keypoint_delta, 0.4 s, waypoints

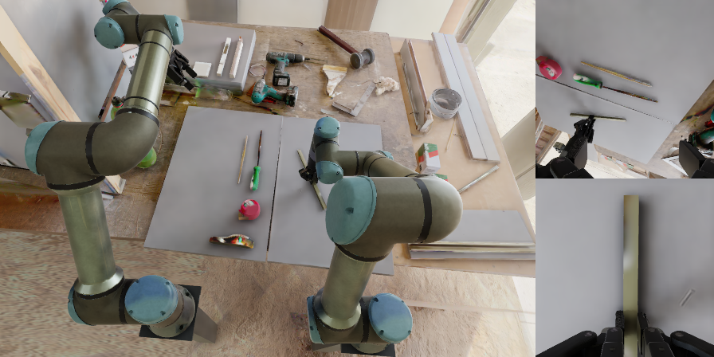R 201 1042 611, 0 100 -1, -95 0 -30, 15. L -234 769 835, 65 73 -21, -3 30 95, 88. Camera 1151, 2 86 51, 100 -2 0

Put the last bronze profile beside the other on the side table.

R500493500486501495514501503 L500500500500499496500502504
